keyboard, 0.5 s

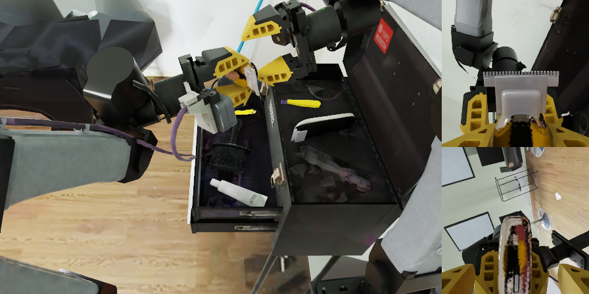R 55 281 417, -93 35 -13, 37 91 -18, 60. L 35 274 359, 95 -15 29, 24 93 -29, 32. Camera 563, 0 78 62, 100 0 0

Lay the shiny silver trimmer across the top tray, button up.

R> r1 x1 L> r2 s1 x11
